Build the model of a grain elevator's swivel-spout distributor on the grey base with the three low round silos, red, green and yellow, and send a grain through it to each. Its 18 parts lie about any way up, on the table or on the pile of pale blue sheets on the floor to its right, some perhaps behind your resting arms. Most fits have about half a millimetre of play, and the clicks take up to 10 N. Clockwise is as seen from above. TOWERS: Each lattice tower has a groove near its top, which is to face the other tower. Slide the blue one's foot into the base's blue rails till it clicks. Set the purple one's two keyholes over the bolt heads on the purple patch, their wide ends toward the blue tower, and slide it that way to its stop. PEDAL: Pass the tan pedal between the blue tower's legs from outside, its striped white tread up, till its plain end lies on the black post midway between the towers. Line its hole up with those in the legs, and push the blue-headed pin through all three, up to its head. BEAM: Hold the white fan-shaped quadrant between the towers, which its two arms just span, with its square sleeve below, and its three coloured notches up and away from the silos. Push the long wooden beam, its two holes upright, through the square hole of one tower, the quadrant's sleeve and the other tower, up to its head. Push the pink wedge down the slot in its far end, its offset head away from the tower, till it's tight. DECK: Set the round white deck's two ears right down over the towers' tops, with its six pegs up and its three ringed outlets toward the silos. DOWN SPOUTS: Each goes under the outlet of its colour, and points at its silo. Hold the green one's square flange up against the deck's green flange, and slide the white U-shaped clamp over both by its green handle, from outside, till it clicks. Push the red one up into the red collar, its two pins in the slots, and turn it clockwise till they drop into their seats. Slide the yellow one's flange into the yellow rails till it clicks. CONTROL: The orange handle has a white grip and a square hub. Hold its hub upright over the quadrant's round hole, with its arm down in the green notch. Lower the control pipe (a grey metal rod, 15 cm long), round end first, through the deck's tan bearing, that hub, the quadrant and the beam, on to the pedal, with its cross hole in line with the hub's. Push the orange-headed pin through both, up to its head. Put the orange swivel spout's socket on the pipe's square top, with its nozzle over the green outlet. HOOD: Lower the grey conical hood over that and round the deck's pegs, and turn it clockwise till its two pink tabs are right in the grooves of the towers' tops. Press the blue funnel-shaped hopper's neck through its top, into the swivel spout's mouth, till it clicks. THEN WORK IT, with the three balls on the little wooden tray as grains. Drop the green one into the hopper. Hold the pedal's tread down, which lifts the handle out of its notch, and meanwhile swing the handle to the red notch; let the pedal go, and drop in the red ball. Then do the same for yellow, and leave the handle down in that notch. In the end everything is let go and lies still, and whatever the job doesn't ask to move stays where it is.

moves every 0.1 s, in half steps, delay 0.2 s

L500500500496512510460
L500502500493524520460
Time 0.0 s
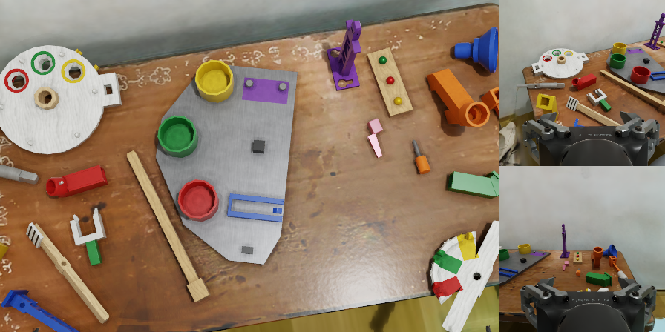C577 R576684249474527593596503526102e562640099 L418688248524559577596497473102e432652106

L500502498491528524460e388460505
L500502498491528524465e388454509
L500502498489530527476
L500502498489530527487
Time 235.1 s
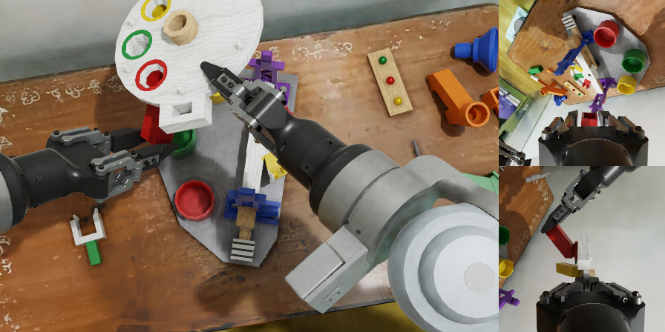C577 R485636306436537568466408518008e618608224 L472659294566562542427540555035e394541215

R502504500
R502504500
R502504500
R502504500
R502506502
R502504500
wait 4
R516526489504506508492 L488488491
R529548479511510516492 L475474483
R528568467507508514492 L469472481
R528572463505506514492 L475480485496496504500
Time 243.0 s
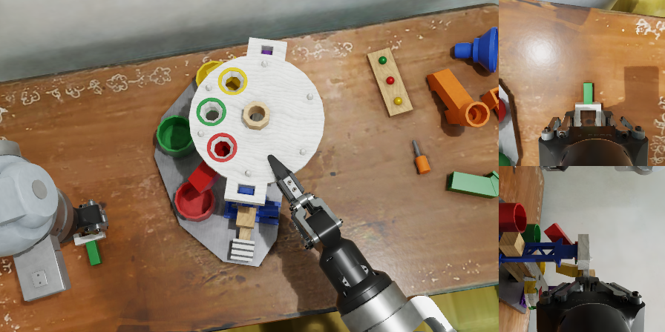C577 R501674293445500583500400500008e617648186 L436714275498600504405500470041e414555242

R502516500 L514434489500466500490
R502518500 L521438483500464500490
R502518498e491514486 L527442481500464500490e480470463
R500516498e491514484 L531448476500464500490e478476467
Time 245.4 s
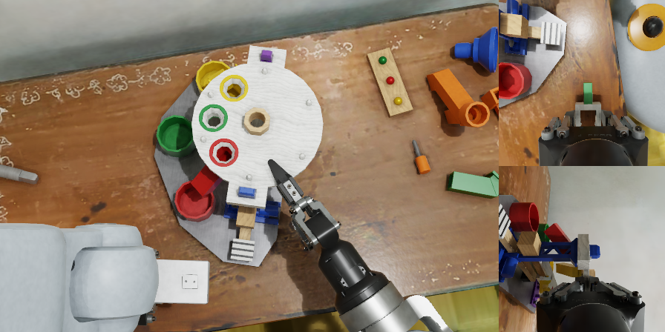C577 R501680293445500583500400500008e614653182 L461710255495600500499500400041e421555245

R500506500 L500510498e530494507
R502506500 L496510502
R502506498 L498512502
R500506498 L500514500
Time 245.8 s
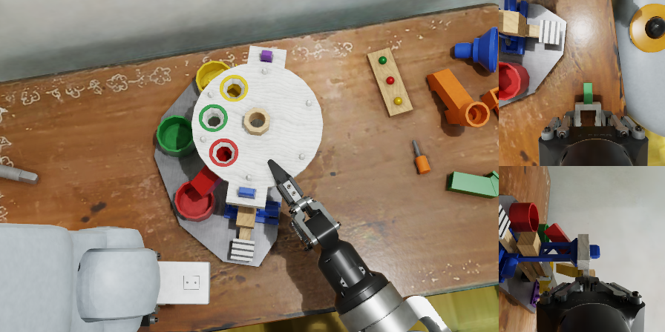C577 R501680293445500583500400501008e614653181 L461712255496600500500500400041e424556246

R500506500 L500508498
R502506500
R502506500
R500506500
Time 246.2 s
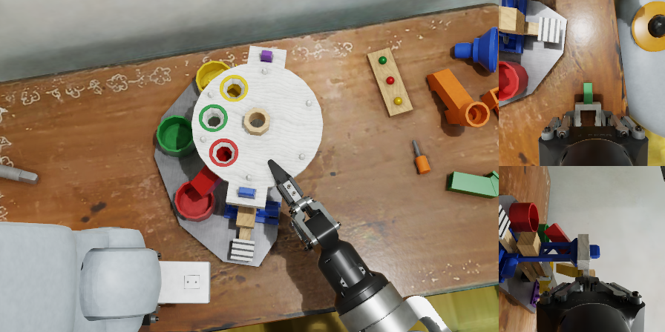C577 R501680293445500583500400501008e614653181 L461714255496600500500500400041e424557247

R500506500
R502506500
R502506500
R500506500
R500506500
R502506500
R502506500
R500506500
R500506500
R502506500
R500504500
R500500500 L500500498
R500500500500500500517 L500500498500500500518
R500502500500500500517 L500500498498500500518
R500502500500500500514 L500500500500500500516
L500500502500500500506
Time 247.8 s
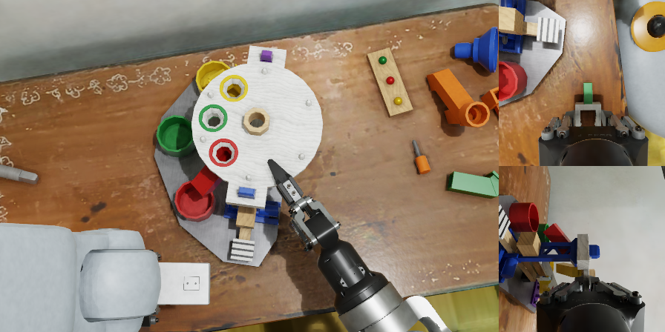C577 R501680293445501584500400501015e614653181 L461714254496600499500499400047e424557247

hold
hold
hold
hold
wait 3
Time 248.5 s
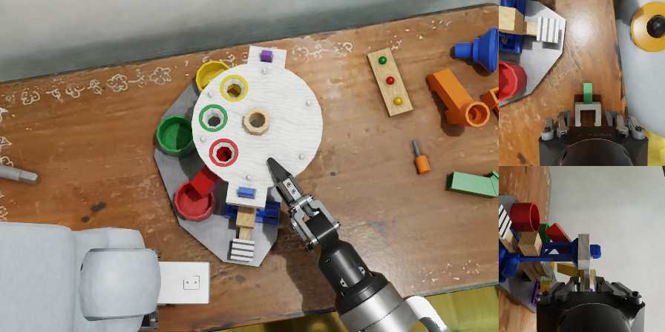C577 R501681293445501584500400501023e614653181 L461714255496600499501499400057e424556246

R517498475 L500470500
R534498450 L502440502
R537504440496500502500 L507432516495490488500
R533502444492500504500 L513438523491482476500
R520502455483502513540 L504444538489476473476
R506502464473502519540e512484465 L502448538489476471476
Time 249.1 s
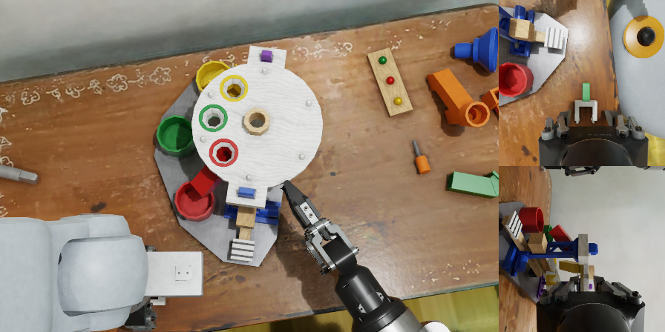C577 R507681285445501584501400502023e619648176 L462704255502600495504495400057e420550241

R492500466469498522533e509488472 L496452540489476471483
R492500468467498520514 L494456538489476473495e438508465
R487500471467496518500 L492460538489474473500
R479498471467492518500 L490462537487474473500
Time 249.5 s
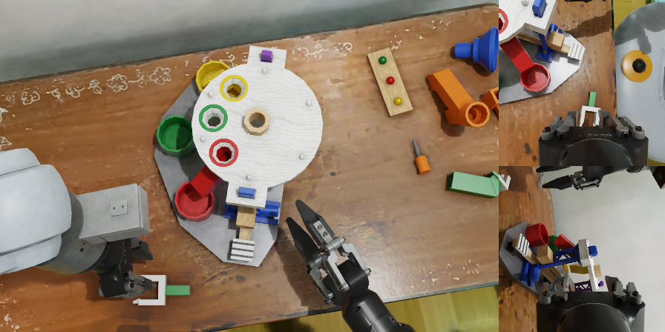C577 R508683278445511583514404522064e622644170 L463694261524596487518483403035e405549233

R473500473469490516500 L486466535487474471500
R471502473469488512500 L486468537487476471500
R465506480466488510500 L481474531487476473500
R463506486468486508500 L482474533487474473500
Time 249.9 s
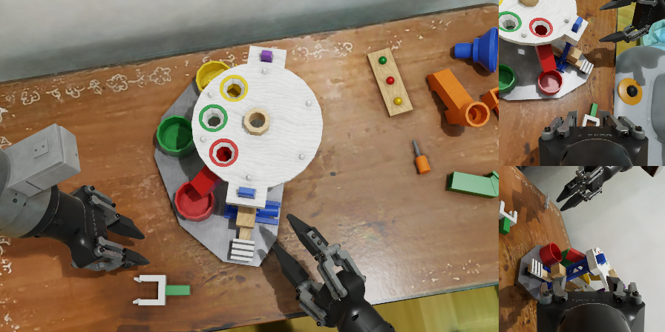C577 R504685271439524575523415547066e624641170 L462686267546587484529468410034e394553227

R459506488468486506500 L479478529487474471500e447548477
R457506490468486502500 L479480529487476471500e451552478
R453500488468484500500 L481480529487476471500
R451496486470484497500e474536535 L481480531487476473500
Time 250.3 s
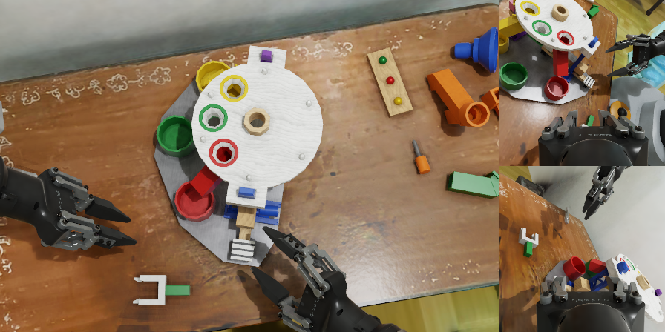C577 R496689267431540560521432570066e623642174 L458680272565574485535452420034e385561223

R451492484470486495500e466540544 L477482527487474473500
R449492480468488494500 L477484527487476471500
R449494484469488489500 L479486523485476471500
R447502485469488489500 L479488523485476473500e471552483
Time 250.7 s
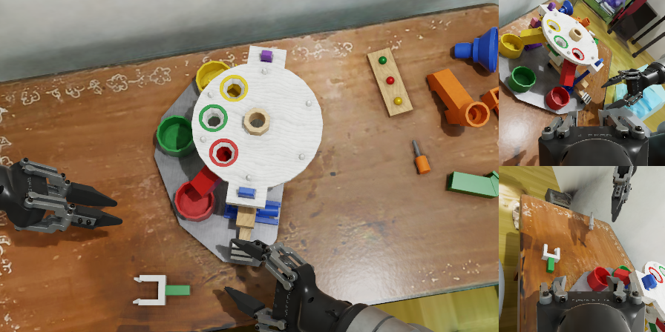C577 R487692261427556540511452587066e617649182 L455676277582557490536437431034e378570220

R449510490469490485500 L479488521485476473500e471552479
R454516494469492481500 L481486523487474471500
R456518496471496481500 L483488519487476471500
R478512505485500485500 L488496509491486482500
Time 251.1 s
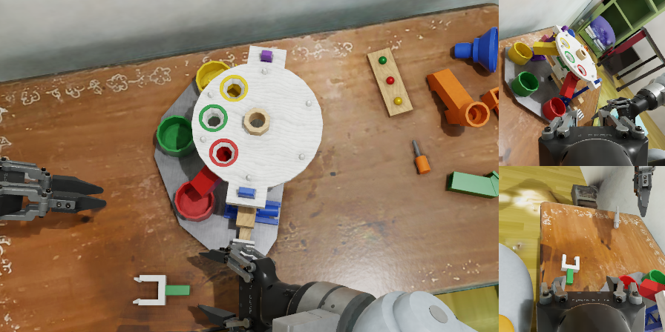C577 R477694257431570519501474597066e609652199 L451672281592538500532423445034e373579217

R500534510483502471500e485286697 L488496509491486484500
R503544514476504465500e440300677 L491484514489480475500
R489540513476504465500e401332651 L486488511485476471500e479546473
R497524522491502476500 L490490508485476471500e478546469
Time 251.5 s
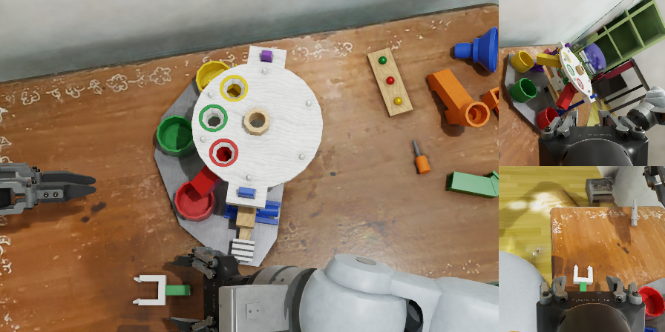C577 R469697253436577505499493600066e605630229 L449670284597523510525415454034e371585215

R503508520504500490500 L492484510485476471500
R504502508e489460515 L498486506485478471500
Re487452517 L500484504485478471500
R504498502 L504484502485478471500e484534469
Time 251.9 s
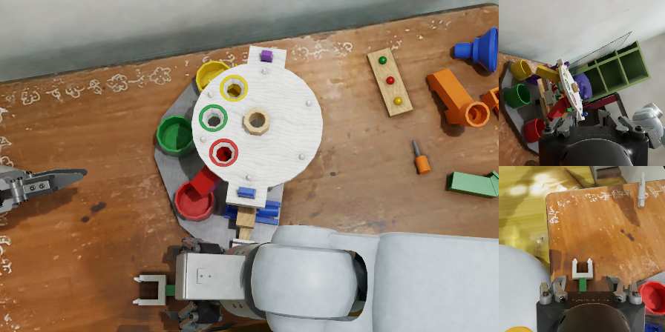C577 R468701255446584500501501600066e594611246 L447667287597505525513407467034e368593210

L508482500484478469500e484534465
Re488462511 L512480499484478469500
Re483450515 L516484497487482475500
R504500502 L512488495491488482500
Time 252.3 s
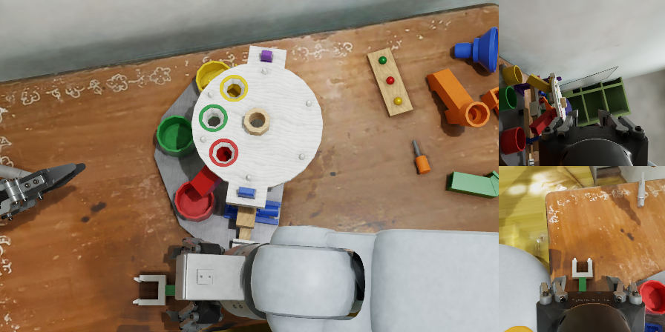C577 R468701255447585500501500600066e592605248 L447663288590488541497402478034e365598206

L510490496493490486500
Re484462509 L508490498493490488500e493514478
Re479450513 L510492496494492490500e493516476
R504498502 L508488498495492488500
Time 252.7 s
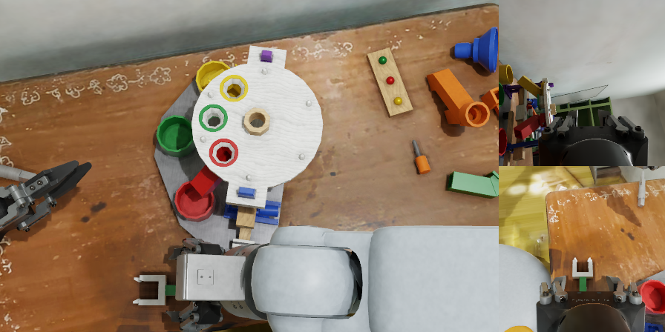C577 R468701255447585500501501600066e590599250 L449661288584480551487402483034e365600204

L510488500495492488500
Re484470507 L510492498496494490500
Re484470507 L508494498
Le498506490
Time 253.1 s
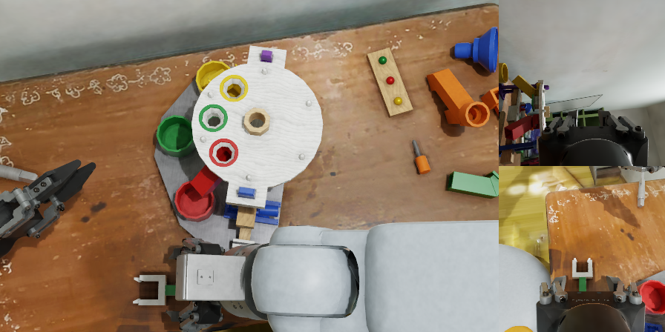C577 R468701255447585500501500600066e587594251 L451659288579476556481403486034e364603201

Le498506490
hold
hold
hold
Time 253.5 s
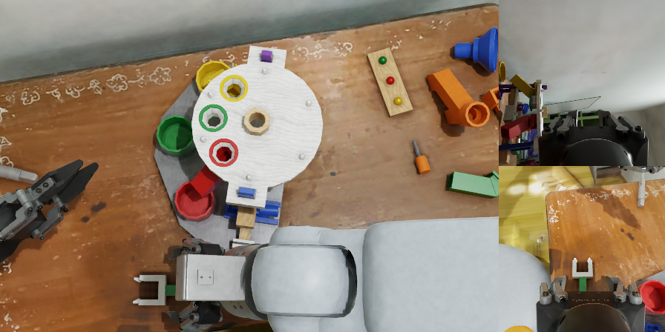C577 R468701255447585500501500600066e585591252 L451659288578475557480403486034e364603200

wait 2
R488520497
R478538495
R478544493
R482536497e467512514
R486530499e471504511
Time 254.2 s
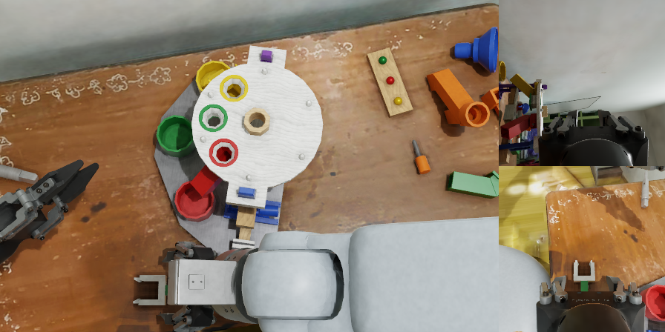C577 R465705254447585500500500600066e582593253 L451658288578475557479403486034e363603200

R492526500
R492520502
R494514500
R494514500
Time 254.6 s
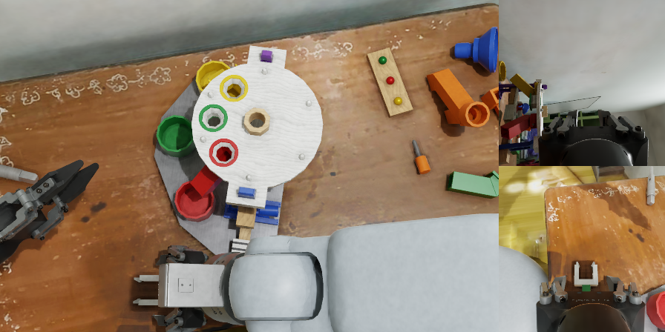C577 R462710254447585500500500600066e577595255 L451658288578475557479403486034e363603200

R494516502
R492516500
R494516502
R496510502500498500460
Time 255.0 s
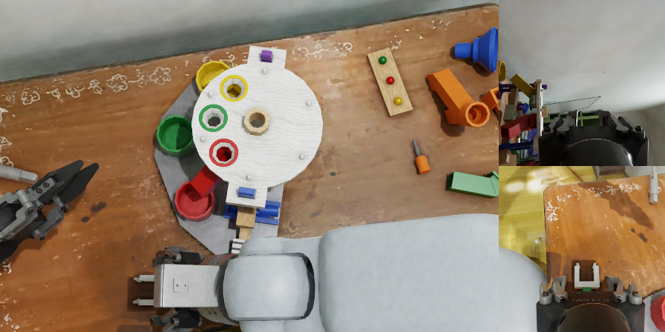C577 R461712254447585500500500600066e575597256 L451658288578475557479403486034e363603200

R500506502500498500460
R500502500500500500460
R500502500500500500460
R500502500500500500460
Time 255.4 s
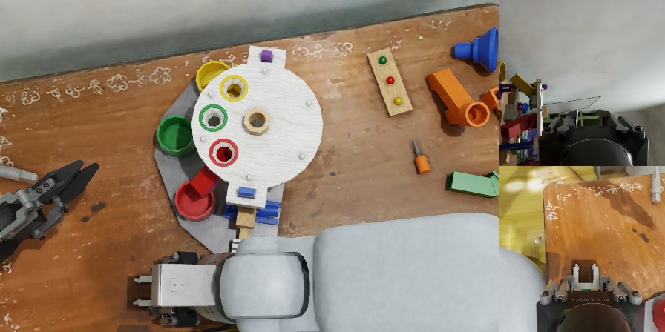C577 R460714254447585500500500600041e574598256 L451658288578475557479403486034e363603200

R502502500498500500460
hold
hold
hold
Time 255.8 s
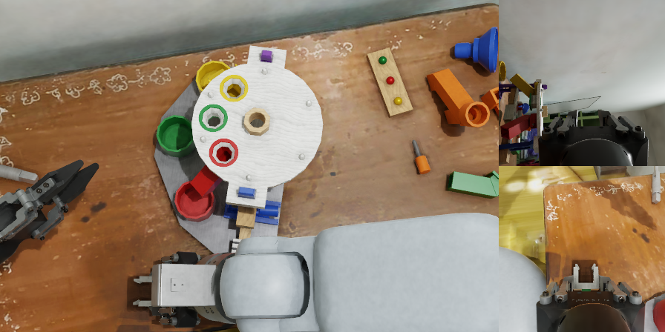C577 R460713254447585500499500600041e574598256 L451658288578475557479403486034e363603200

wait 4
R500474502
R500444502
R507424512498506508490
R517424521493510514490
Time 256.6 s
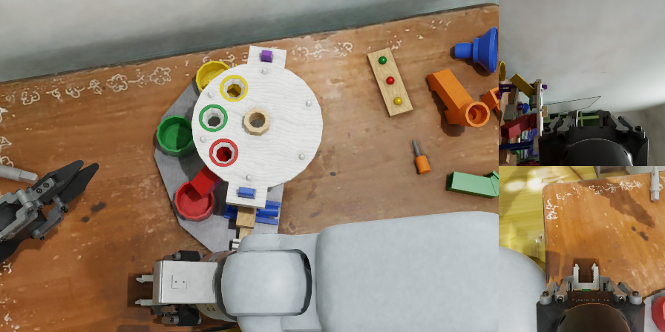C577 R461711254447585499500501600041e576597255 L451658288578475557479403486034e363603200

R529432529489514515490
R515454519494510510490 Le497508488
R515454519494510510490 Le497508486
R521444521491512514490
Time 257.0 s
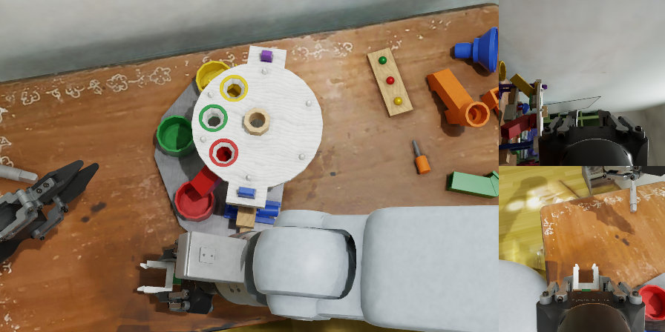C577 R465699259441581499508506600041e586591251 L451659287579475557480403486034e363604200

R528436537491516516490
R528438535489518519490
R530436535487518521490
R528446533489516517490
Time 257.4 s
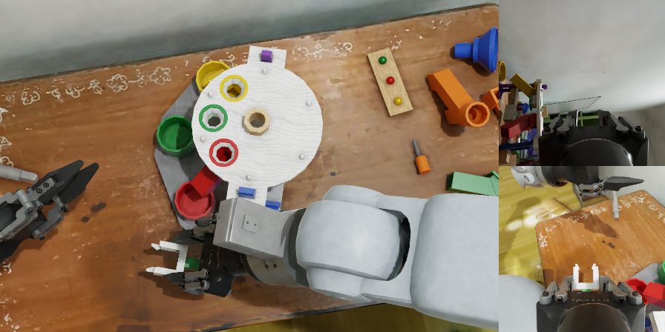C577 R470689264434575500516514598041e597589245 L451658288578475557479403486034e363605198

R528446537491518516490
R528444541489520521490
R524454533491516516490
R526458535489516517490 Le497508488
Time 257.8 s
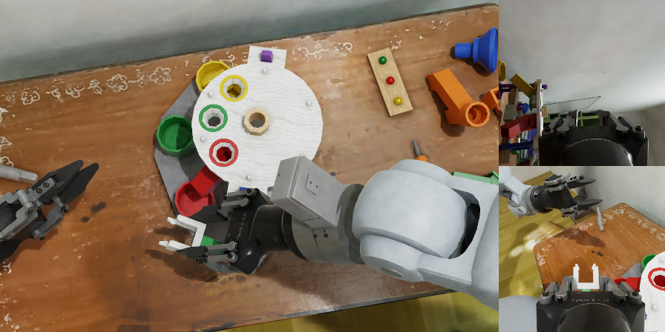C577 R476679271425566503526526593041e607589238 L451658288578475557479403486034e363605198

R528450539485520521490e540522458 Le497508488
R524466535491516514490e530520467
R521468529489516517490
R526460533485522523490
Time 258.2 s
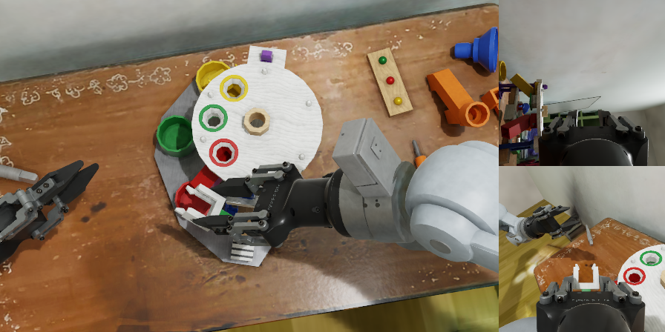C577 R482671278418557507534537586041e615591230 L451659288579475557480403486034e363606197

R536460548483526525490
R534464542483524525490
R530468543483526523490
R528472541483526523490
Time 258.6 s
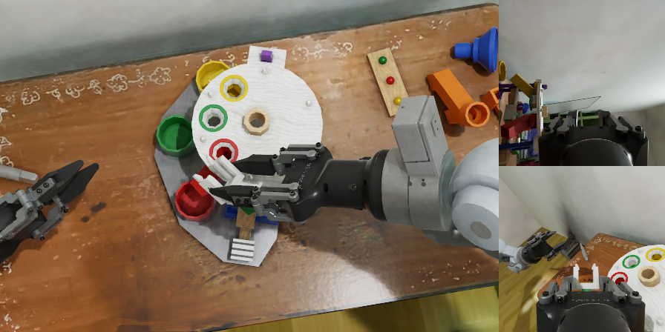C577 R488664285412545515540552576041e620594224 L451658288578475557479403486034e363606197

R526476537483524525490e517528471
R526480535483524525490e517530473
R521484529483524523490 L530500501
R515486525485522521490 L560500499502502502500e504520508
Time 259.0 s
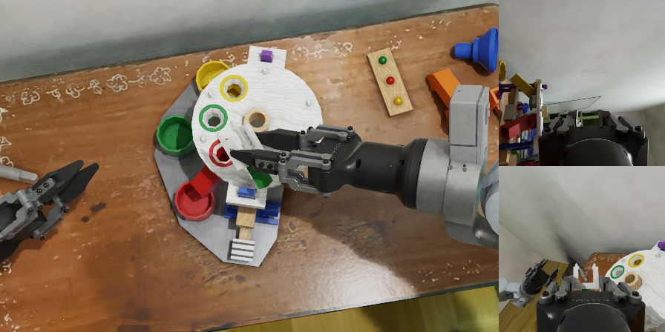C577 R494659293409533526542568560041e624598218 L451658288578475557479403486034e363606197

R509490518489516515490 L564498497e506522510
R507490514489514515490 L560496499
R507486516489516519490 L568498501
R507490512491514516490 L564496497
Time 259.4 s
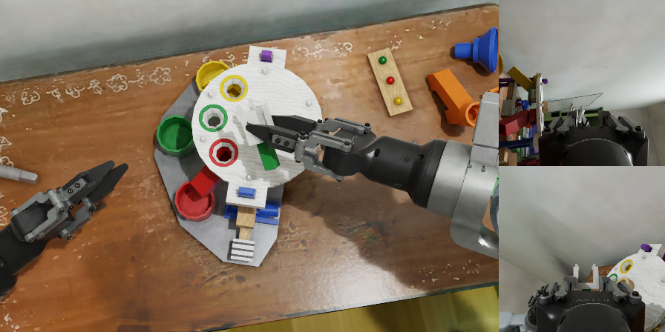C577 R497657299410524537540579547041e625601215 L461659288579476556481403486034e364609199

R504492508489514517490 L562496497
R502488510487516517490 L562498499
R500492508489514515490 L564496497e511530512
R498492504493512512490 L550498500e508530504
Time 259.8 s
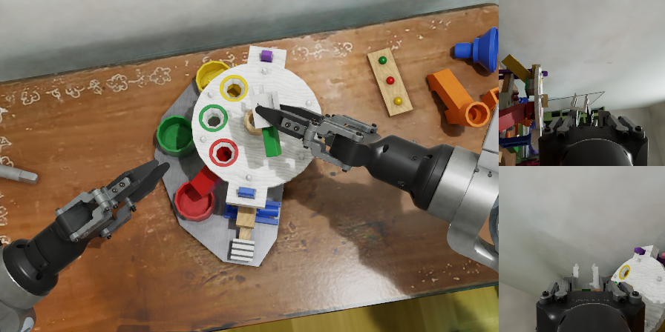C577 R500655303413517546535587535041e626603213 L473659288579476556481403485034e366612203

R498494502493510512490 L538498500
R496494500492508510490 L534496500
R496492500494506508490 L528498501
R496492500496504506490 L522498499498498498500
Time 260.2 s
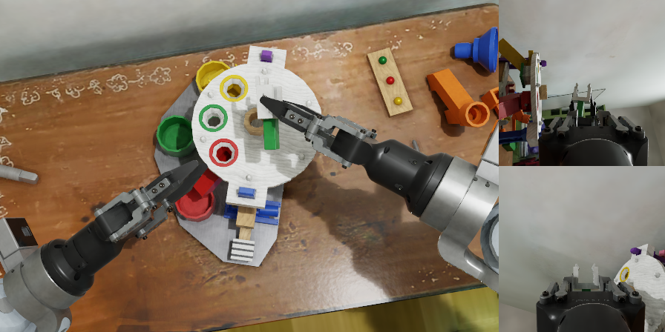C577 R501655304416513552531591527041e626605212 L483659288579476556480403486034e368616206

R496494500498504504490e502512494 L516500499e502516496
R496494500498504504490e502512494 L514498499e502516494
R496494498 L512498501
R498494498498502504490 L514498499
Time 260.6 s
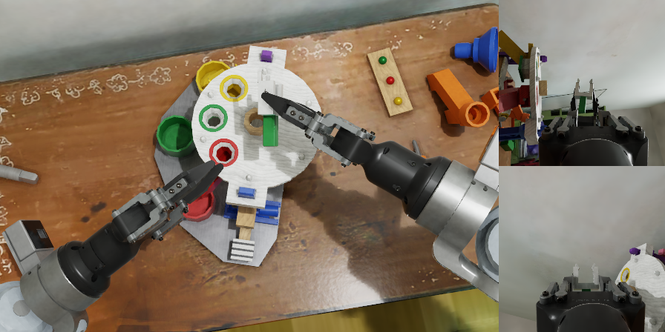C577 R501655305417512555528593523041e626607212 L487659288579476557480403486034e369618207

R498490504491512512490 L508500500
R496488506485522521490 L504498500
R490492496491512514490
R487496489496500506490
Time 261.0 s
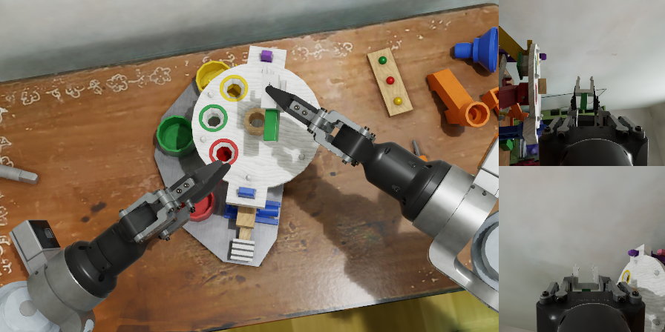C577 R502654307421509561524596517041e626608211 L489659287579476557480403486034e369620207

R492492496
R494492498
R496494498
R496494498
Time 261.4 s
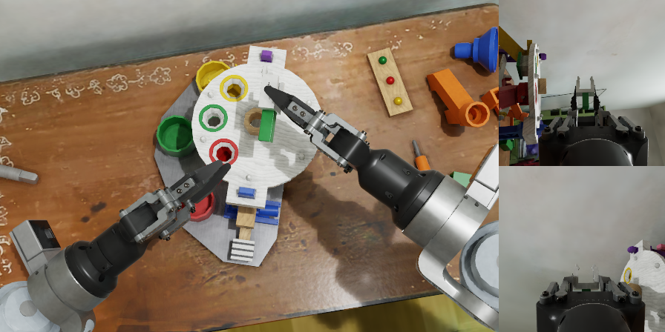C577 R501654306423508563521597513041e626610211 L489659287579476557480403486034e369620207

R494494498
R496494498
R496494498
R496494498
R496494498
R496494498
R496494500
R496496498
R496498498
R496498498
R496498500
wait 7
L521494517500498500500
L539490530500494498500
L543484528
